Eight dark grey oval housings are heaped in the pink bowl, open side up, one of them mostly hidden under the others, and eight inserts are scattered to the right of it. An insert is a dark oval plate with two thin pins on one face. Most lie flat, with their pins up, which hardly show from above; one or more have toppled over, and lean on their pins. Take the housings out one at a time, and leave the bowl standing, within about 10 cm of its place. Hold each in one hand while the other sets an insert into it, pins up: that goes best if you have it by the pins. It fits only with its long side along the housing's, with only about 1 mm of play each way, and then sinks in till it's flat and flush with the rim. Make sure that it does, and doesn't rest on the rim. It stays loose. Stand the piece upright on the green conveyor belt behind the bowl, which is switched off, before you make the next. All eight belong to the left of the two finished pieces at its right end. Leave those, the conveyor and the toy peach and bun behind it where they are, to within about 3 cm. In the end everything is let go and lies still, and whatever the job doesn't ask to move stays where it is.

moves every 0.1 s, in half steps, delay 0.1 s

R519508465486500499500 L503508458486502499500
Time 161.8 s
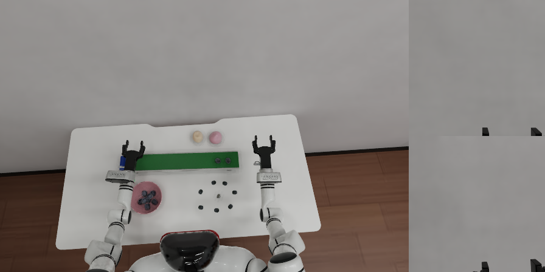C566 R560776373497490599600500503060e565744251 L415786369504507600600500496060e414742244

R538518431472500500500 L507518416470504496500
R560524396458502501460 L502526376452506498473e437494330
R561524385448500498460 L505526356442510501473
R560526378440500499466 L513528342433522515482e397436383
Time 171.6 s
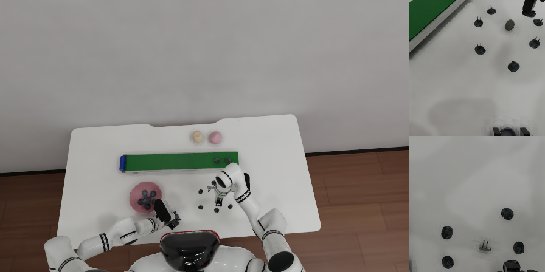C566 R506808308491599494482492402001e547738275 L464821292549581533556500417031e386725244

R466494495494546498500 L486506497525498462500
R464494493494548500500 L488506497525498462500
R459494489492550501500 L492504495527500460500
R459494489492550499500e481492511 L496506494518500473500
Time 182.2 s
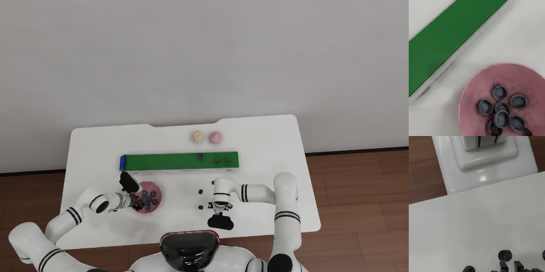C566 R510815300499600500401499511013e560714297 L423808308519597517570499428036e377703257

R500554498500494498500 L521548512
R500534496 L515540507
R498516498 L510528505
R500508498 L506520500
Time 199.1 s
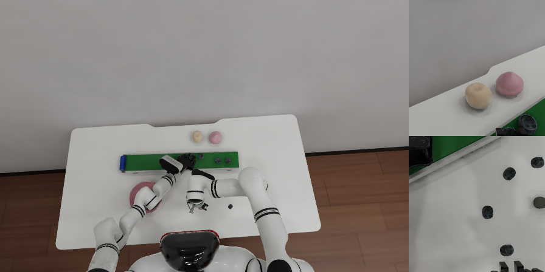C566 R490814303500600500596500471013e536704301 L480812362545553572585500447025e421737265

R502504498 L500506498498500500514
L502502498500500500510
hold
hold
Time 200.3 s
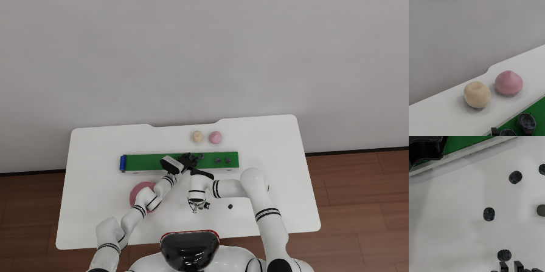C566 R490814303500600500596500472013e537706301 L480810360545553572585500447036e417737261

L457442456494498500500
L433448434488496503500
L410468417482494505496
L405480408475494506500
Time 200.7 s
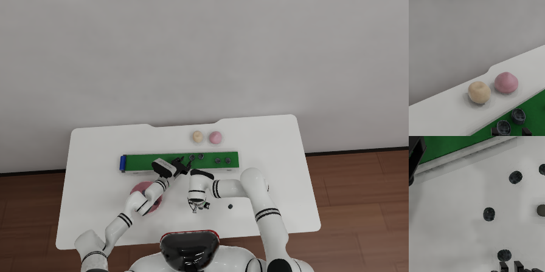C566 R490814303500600500596500472013e537706301 L470801350543558569586497449035e403735253

L399490406471494508500
L401486406471494508500
L401490404471492510500
L399492404471492510500
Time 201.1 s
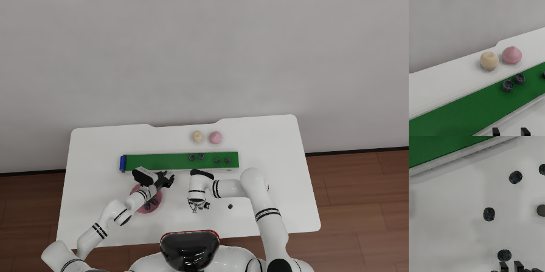C566 R490814303500600500596500472013e537706301 L448799328536575556589491455032e385724243

L405518408473492510500
L407542412475494510500
L429562428479496506500
L448566454488496503500
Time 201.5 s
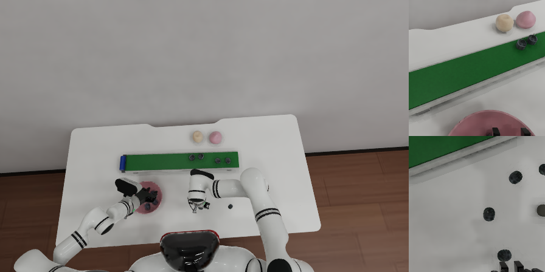C566 R490814303500600500596500472013e537706301 L432807313530584545591489460032e377716238

L474542476494496502500
L491514489
L504498500
hold
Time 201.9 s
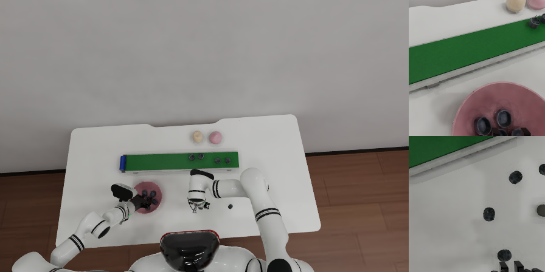C566 R490814303500600500596500472013e536707300 L430811311529585544592489462032e378716238

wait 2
R500530500500494500500 L513516517502504500500
R500558500500488500500 L523532534502510502500
R504554498 L524538532500506502500
R504536500e501538482 L516534523
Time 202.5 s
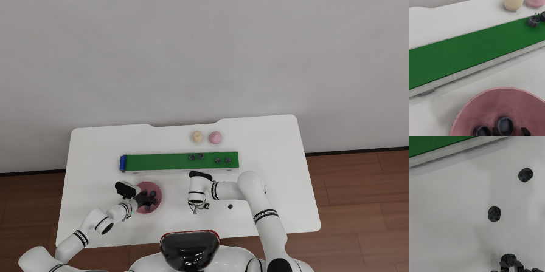C566 R490821303500600500598500478013e535710298 L433815316529585544590490458032e380718242

R502516502e507528487 L509528509
R500506496 L506518504
R500502498498502500486 L502508502500502500485
R502502500498502500486 L502504500500502500485
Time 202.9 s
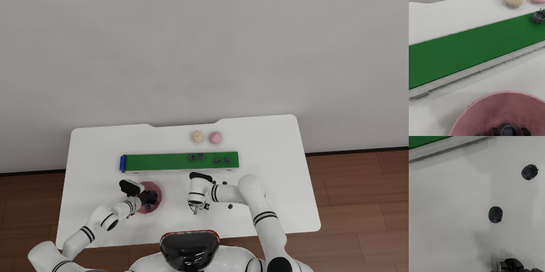C566 R490823303500600500597500478003e535714297 L434819317529585543590490458025e382721245

R502502500500502500494 L500500500500500500490
L496500500500500500495
L498500500500500500495
L498500500500500500495
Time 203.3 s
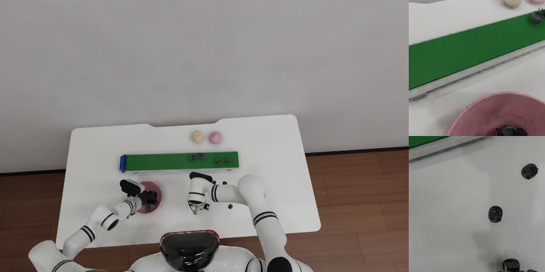C566 R490823303500600500597500477001e535714296 L434819317530585543590490458023e382721245

L498502500500500500505
hold
hold
hold
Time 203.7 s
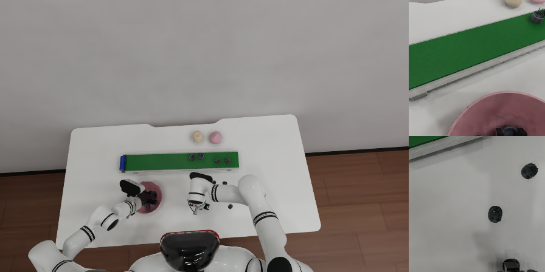C566 R490824303500600500597500477001e536714297 L434820317530585543590490458023e381719245

hold
R502476502498518502500 L497460492
R504452502498536502500 L493420483500502502500
R507452507498562504500 L510396475497516514500
R506462504496578504500 L529396464490526523500
R514472505494584504500 L568430449486538527500
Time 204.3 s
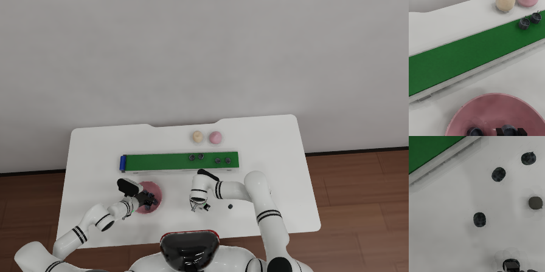C566 R492816303498600498579500438001e541711299 L436802311526589537587495451023e379713249

R513476507494586504500 L590472433484542529500
R515480507494586502500 L607504420480546524500
R515482509492586501500 L610510425480546522500
R517482509492584503500e539514493 L585550439480540521500
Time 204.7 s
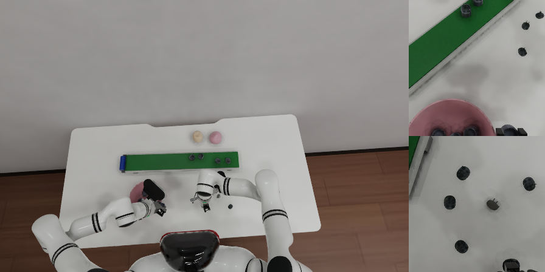C566 R495811305494600495518497402001e549712299 L456802296515598516567502425023e391714268

R519484510492586501500e541516489 L566584451483538517500
R517484507490586501500 L530596474489520509500
R517484509488584501500 L517590491496506502500
R521482512488586499500 L500564500
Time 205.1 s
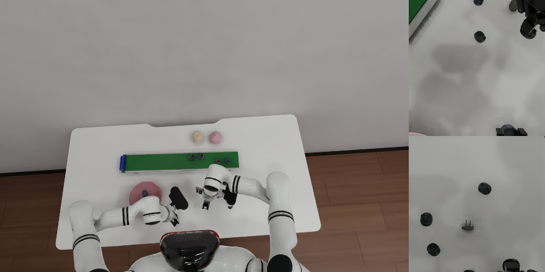C566 R499809307490599493455489411001e556714297 L461819291510599508556501417023e403720274

R523482510488586499500 L502538496
R521482508490572499500 L506514498500500498514
R521482510490558499500 L502506498500500498507
R509488507494530500500 L506498498514500479500
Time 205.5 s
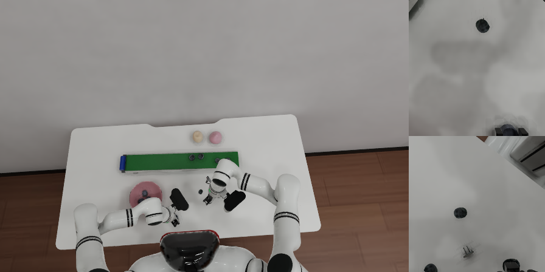C566 R503806308488599491419485443001e560715296 L462822292514599510556500417031e399723267

R502494504498508500500 L504496500527500460500
R498498500 L493498491530500454500
L493498491530498454500e423504355
L495500492530498452500e450502368
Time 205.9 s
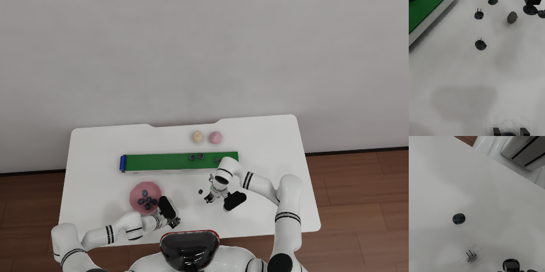C566 R504806308488599491418485444001e561715296 L463821292544585530555500416030e388724250

L492502497530496452500
L488504497530498454500
L492506495530498454500
L496506496521498468500
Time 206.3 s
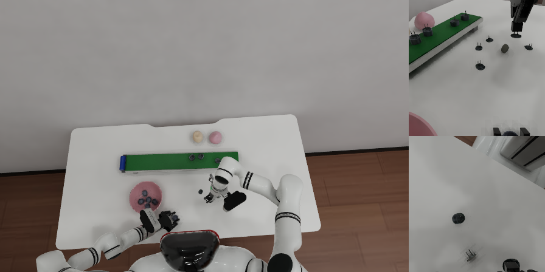C566 R503805309488599491418485444001e561715296 L461822292567559546556500417030e385727236

L502504494512500481500
L508498499507500491487
L506500498502500496487
L506498498500500498492
